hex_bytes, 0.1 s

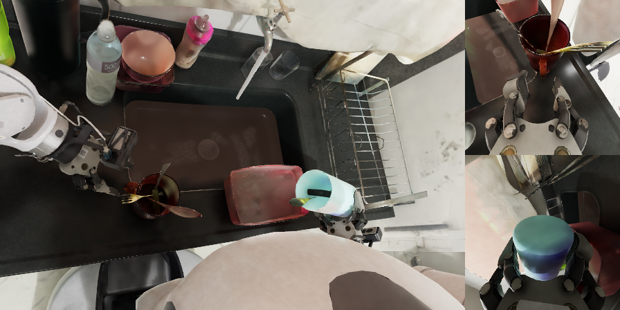R 574 584 126, 3 12 99, -33 94 -11, 97. L 54 646 132, 79 54 -27, -30 -4 -95, 46. Camera 720, 41 86 29, 90 -43 0

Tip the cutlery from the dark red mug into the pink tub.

7E47D680583B80B6FA8A080B7FE8417FB807800A01
